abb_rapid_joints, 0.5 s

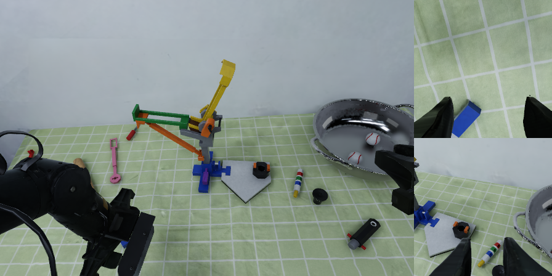R joints 24 35 -31 -16 26 17, 234 -218 277, 87 27 -42, 30 -96 0, 20. L joints -23 78 -40 -7 49 86, 210 187 89, 9 -11 -99, -96 25 -11, 48. Camera 13 14 547, 71 4 -70, 0 -100 -7
T_ROB_R: MoveAbsJ [24.3,35.1,-31.3,-15.6,25.7,16.9], vmax, fine, tool0;
T_ROB_R: g_MoveTo 20.0;
T_ROB_L: MoveAbsJ [-22.5,78.0,-40.3,-7.0,48.8,86.0], vmax, fine, tool0;
T_ROB_L: g_MoveTo 48.1;

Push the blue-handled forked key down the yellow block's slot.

T_ROB_R: g_MoveTo 20.5;
T_ROB_L: MoveAbsJ [-26.3,79.6,-39.9,7.9,47.2,95.4], vmax, fine, tool0;
T_ROB_L: g_MoveTo 48.0;
